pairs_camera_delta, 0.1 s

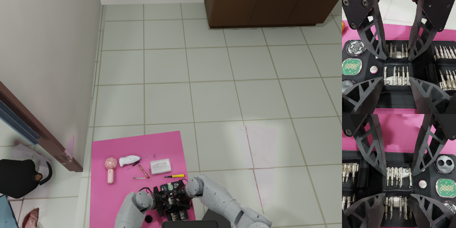R 35 456 1352, -42 51 75, -25 -86 45, 34. L -11 467 1347, 58 25 77, 25 85 -46, 35. Camera 1424, 2 -48 -88

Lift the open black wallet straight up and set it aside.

R: position x=+0 y=+1 z=+4 rotation rx=+0.2 ry=+0.1 rz=-0.2 grip=-34 | L: position x=+0 y=+2 z=+3 rotation rx=+0.1 ry=+0.1 rz=+0.2 grip=-35
